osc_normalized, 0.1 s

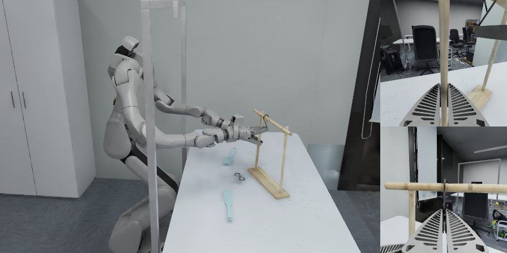R 578 -54 311, 90 44 0, 44 -90 0, 5. L 566 33 194, 89 -31 -34, -32 -95 1, 16. Base. Camera 301 -1808 955, -7 94 -34, 100 7 0

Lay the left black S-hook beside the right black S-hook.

[-0.015, -0.008, 0.046, 0.001, -0.005, -0.001, 1.00, 0.000, 0.000, 0.000, 0.000, 0.000, 0.000, 1.00, 0.000, 0.000, 0.000]
